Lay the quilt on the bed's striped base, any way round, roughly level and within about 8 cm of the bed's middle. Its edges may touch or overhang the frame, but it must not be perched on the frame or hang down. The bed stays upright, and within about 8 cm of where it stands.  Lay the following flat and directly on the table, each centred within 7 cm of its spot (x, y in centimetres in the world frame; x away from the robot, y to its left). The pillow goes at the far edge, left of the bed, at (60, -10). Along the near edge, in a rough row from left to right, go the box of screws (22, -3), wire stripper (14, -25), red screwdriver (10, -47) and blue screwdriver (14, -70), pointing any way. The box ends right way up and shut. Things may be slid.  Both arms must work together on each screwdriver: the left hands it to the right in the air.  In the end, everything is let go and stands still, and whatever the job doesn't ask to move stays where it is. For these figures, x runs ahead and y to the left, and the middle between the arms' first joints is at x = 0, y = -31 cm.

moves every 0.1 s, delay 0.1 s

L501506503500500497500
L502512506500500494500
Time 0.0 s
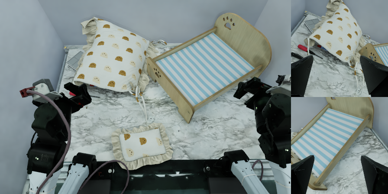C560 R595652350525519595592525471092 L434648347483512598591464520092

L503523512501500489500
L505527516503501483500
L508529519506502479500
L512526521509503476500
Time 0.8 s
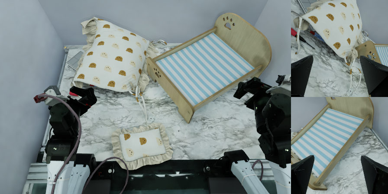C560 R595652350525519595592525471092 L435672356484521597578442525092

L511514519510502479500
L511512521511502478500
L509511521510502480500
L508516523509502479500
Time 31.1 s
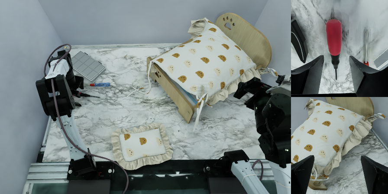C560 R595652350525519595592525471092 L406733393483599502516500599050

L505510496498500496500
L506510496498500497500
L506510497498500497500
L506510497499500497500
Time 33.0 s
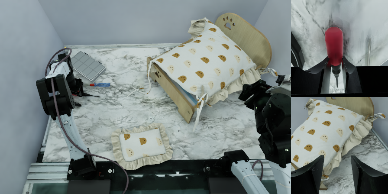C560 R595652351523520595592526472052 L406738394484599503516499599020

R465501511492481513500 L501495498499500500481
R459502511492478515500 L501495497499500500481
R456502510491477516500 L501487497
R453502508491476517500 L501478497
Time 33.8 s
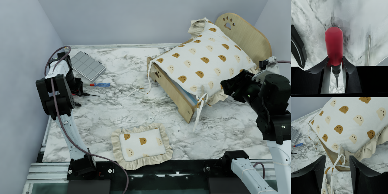C560 R574656358482537591589545500047 L406734393484599502516501599020

R470493500495484512500 L529440494509508494490
R470491501495484513500 L539440491511511492490
R477491500497488510500 L535453491508509492490
R476493499496487510500 L542462490508511491490
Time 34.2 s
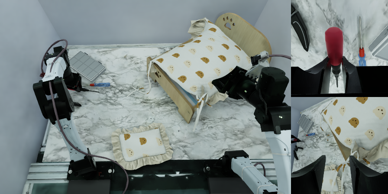C560 R566656359465540585584554509047 L409722393486599509521494598020

R475491499496486511500 L546468489509512489490
R473490500496485512500 L548470487509513489490
R470488500496484513500 L551463491513514488490
R469488500496483513500 L552459496517515488490
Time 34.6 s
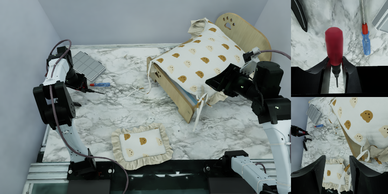C560 R560658361452543577578562513047 L419717389495599514529488595020

R470487501497483513500 L549463496516514488490
R470484500498483513500 L551465494516515487490
R468483500498481514500 L552465495516515487490
R470482499498482513500 L548467495515514487490
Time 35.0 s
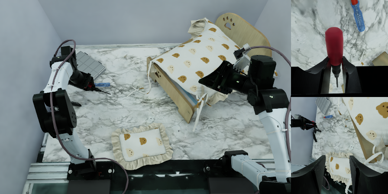C560 R553659362439544566569570517047 L431710387506597525539475589020

R470483499498482514500 L550464494516515487490
R470483498497481514500 L551463493516516486490
R472483497498482513500 L548465493515515487490
R473483498497481513500 L550464491516516486490
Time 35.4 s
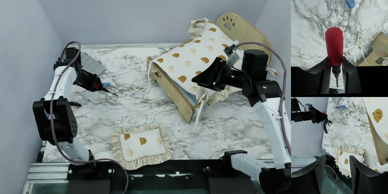C560 R546658363426541553558578521047 L443705385517593533546462580020

R473483497497481514500 L551463491516516486490
R476483496497482513500 L547465490515515486490
R475483496497481514500 L549462490516516486490
R475483496496480514500 L550461489517517485490
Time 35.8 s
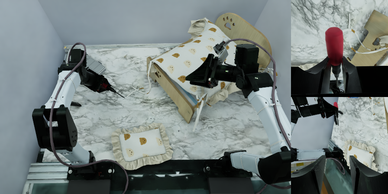C560 R539658364415536540547585523047 L454700382530587540551450570020

R477482496497482513500 L546464489515516486490
R479483495497482513500 L548462487516517485490
R481483494497483512500 L549460486516518484490
R484483493498485511500 L544463486515516486490
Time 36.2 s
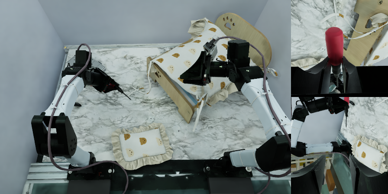C560 R533658365408529525535591523047 L465694380542579544554439558020

R485484494498486510500 L546460484516517485490
R487486493498487510500 L547458483517518484490
R489485494499489509500 L542461484515516485490
R491486495499490507500 L544459482515517484490
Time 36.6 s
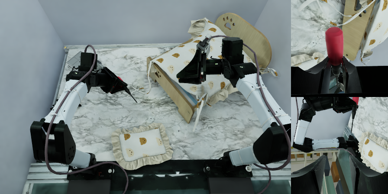C560 R529656366404523515526594523047 L475689376555570546555429543020

R493487494500491506500 L545458481516517483490
R495488494500493505500 L540461481514516484490
R496490494500494504500 L542458478515517483490
R497490494500495504500 L542455477515518482490
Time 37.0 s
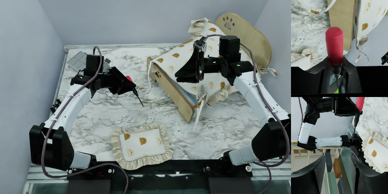C560 R528655366403520510522595523047 L485684372566560545553420528020

R498491494500496503500 L537459479514516483490
R498492495500496503500 L539456475514518482490
R498492495500496503500 L539455474515518482490
R498493494500496503500 L534458475514516484490
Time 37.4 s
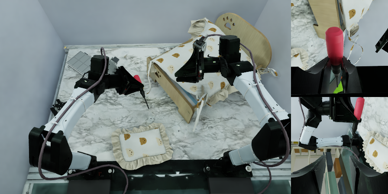C560 R527655366402519510521595523047 L496678368578547541546412513020

R499493494500496502500 L536455472515518483490
R499494494500496502500 L535455472515518483490
R499494494500496502500 L531458474513517484490
R499494494500496502500 L529459473513516485490
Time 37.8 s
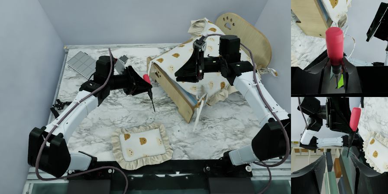C560 R527655366402519510521595523047 L504672364586537535539408500020

R499494494500496502500 L524462475511515486490
R499494494500496502500 L522465476511514487490
R499494494500496502500 L518469478509512489490
R499495495500496502500 L515472480508511490490
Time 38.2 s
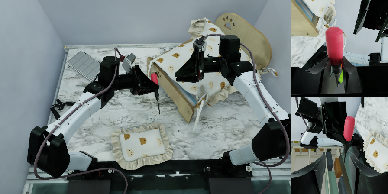C560 R527654365402518509520595524047 L511667360592527530531406488020

R499496496 L513475481506510491490
R499498497 L512477481506510491490
R499500498 L512478481505510492490
L511480482504510493490
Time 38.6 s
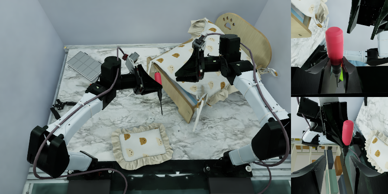C560 R527653365402517507518595524047 L513664359594521527526405482020

L511481483504509493490
L511481484504509493490
L509482485504508494490
L507485486503508495490
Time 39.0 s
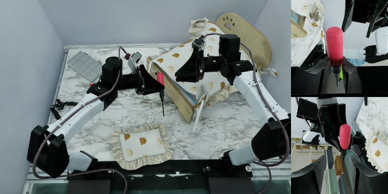C560 R527653364402517506518595524047 L515662357595518525523405479020

L505486487502507495490
L505487488502507495490
L505487488502506496490
L504488488501506496490
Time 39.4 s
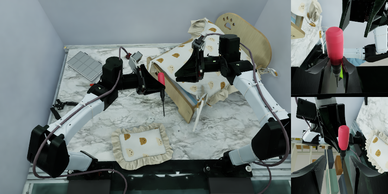C560 R527653364402517506518595524047 L516661357596517524522405478020

L504489488501506496490
L504489488501506496490
L504489488501506496490
L504489488501506497490
L504489488501506497490
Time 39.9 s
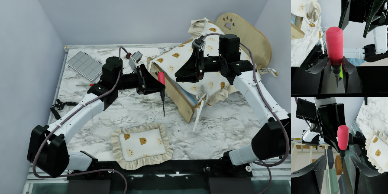C560 R527653364402517506518595524047 L516661357596516524522405478020

L504490489501506497490
L503490491501505497490
L503490492501504497490
L503491492501504497490
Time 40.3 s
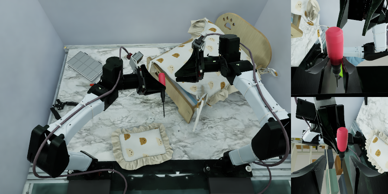C560 R527653364402517506518595524047 L516661356596516522521405477020

L503491492501504497490
L502491492501504498490
L502492492501504498490
L502492492501504498490
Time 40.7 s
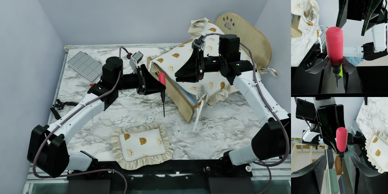C560 R527653364402517506518595524047 L516660356596515522520405477020

L502492492501504498490
L502492492501504498490
L502492492501504498490
L502492493501503498490
L502493495501502498490
L501493497
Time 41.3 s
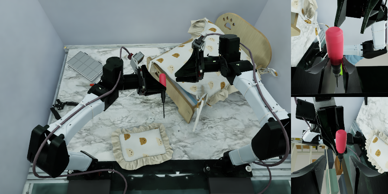C560 R527653364402517506518595524047 L517660354597515519519405477020

L500494499
L500494499
L500495499
R490503501 L500495499
R481505502 L500495499
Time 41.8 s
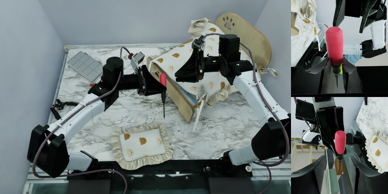C560 R527653364402517506518595524047 L517660354597514519518404477020

R481505502 L500495499
R481508506499503499500 L500495499
R484511510499505499500 L500495499
R483513511498506499500 L500496500
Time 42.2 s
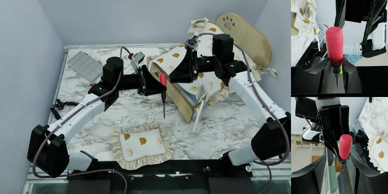C560 R520652363401515502515595527047 L517659354597514519518404477020

R484514510498505499500 L499496500
R486513510498505498500 L499496500
R492510510499505499500 L499497500
R493510509499506499500 L499497500
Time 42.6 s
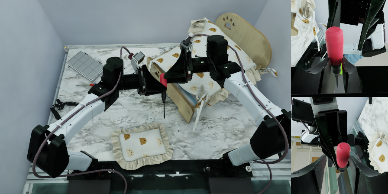C560 R516654363401516502516595526047 L517659354597514519518404477020

R493509509499505499500 L499497500
R491510508499505499500 L499497500
R490510508499505499500 L499497500
R492510508499505499500 L499497500
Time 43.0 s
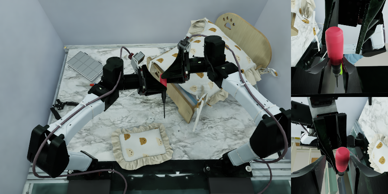C560 R513654363401516502516595526047 L517659354597514519518404477020

R496509508499505499500 L499497500
R499509508498505499500 L499497500
R500509507498505498500 L499497500
R500509507498505498500 L499497500
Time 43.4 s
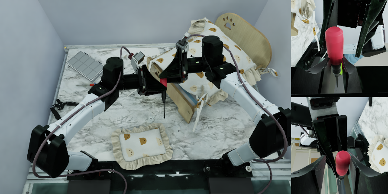C560 R512654364401515503516595526047 L517659354597514519518404477020

R500510507498505498500 L499498500
R500510507498504498500
R500509506498504499500
R500509506498504499500
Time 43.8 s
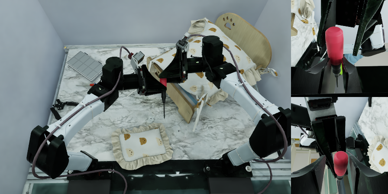C560 R512655364401516503516595526047 L517658354597513519518405476020

R500509506498504499500
R500508505498504499500
R500508505498504499500
R500509506498504499500
R500509505498504499500
R500509506499504499500
R500509505499504499500
R500508506499504499500
R500509506499504499500
R500509506498504498500
R500508505498504499500
R500508505499504499500
R500508505499504499500
R500509505499504498500
R500508505499504499500
R500508505499504499500
R500508505499504499500
R500508505499504499460
R500508505499504499460
R500507505498503499465
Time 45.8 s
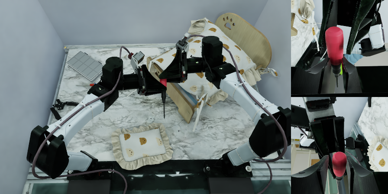C560 R512655364401516504516595525029 L517658354597513519517405476020

R501504503500502499479
R501503503500502499479
R501503503500502499479
R500503502
R500503503
R501503503
R501503503
R500503503
R501503503
R501503503
R501503503
R501503503
R501503503
R500503503
R500503502
R500503502
R500502502
R501502502
R501502502
R500502502
R500502502
R501502502
R501502502
R501502502
R500502502
R500502502
R500502502
R501502502
R501502502 L501500500500500500523
R500502502 L501499500500500500523
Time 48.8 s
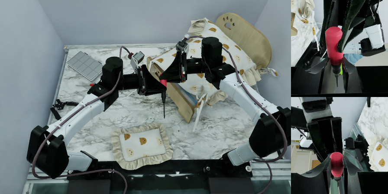C560 R512656365401516504517596524022 L517658354597513519518404476020

R500502501 L500499500500500500521
R500498498
R501496496
R501495496500497501490
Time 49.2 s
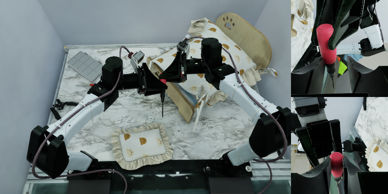C560 R512658366402518509520595523022 L517658354597512519517405475041

R501495496500497501490 L500502500
R500495495501497501490 L492501498
R500495495501497501490 L483500497
R508494494500497501490 L469502495500501503500
R516493494500497501490 L457504493502502505500
R517492493500496501490 L460506490502503506500
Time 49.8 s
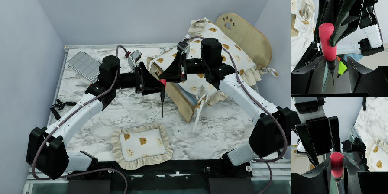C560 R512658367402518509520595523021 L513657355597513520518405475041

R524496486497500498490 L467519492504507512500
R529498478494503495490 L473531496506509518500
R531503470491507492490 L476540502508511523500
R531507468489511489490 L477548506508511525500
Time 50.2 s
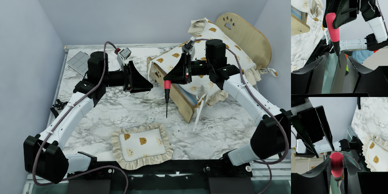C560 R518661366404524513526595518021 L503658356596520520526409466041

R528514469487514486490 L478555504507511527500
R525520471485515485490 L478556503507511527500
R526524474484516484490 L475553504508511528500
R526526475483517484490 L473550507509511528500
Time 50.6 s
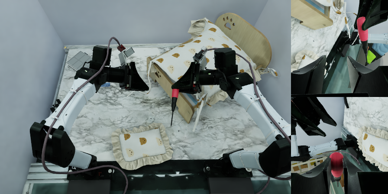C560 R526665358410538523540592504021 L499669361591539514541421454041

R527527476482517484490 L469548508509511528500
R527527475482518485490 L467547508508512528500
R528528475481518485490 L464544508507513528500
R528530475480518485490 L462542508507514527500
